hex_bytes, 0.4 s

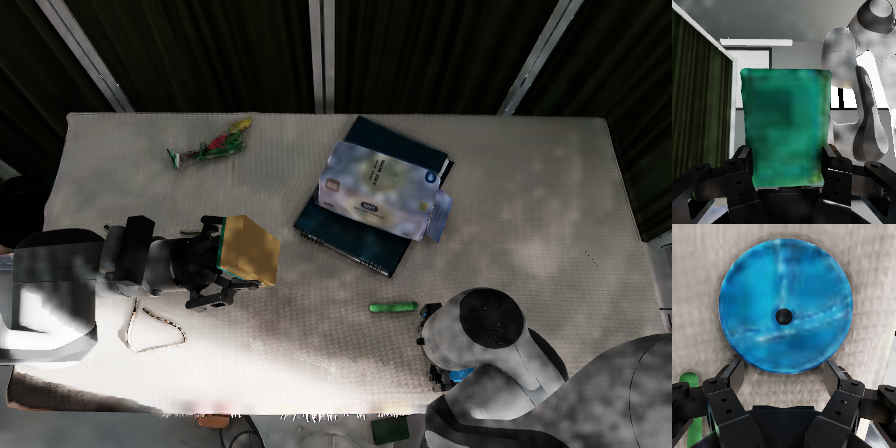R 176 843 100, -1 100 0, 10 1 -100, 70. L -103 596 191, 93 -37 -5, -6 -1 -100, 52. Camera 857, 1 93 38, 100 -1 0

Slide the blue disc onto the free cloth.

9D07908348117F97A32D375F7F897C7F98147FADA9
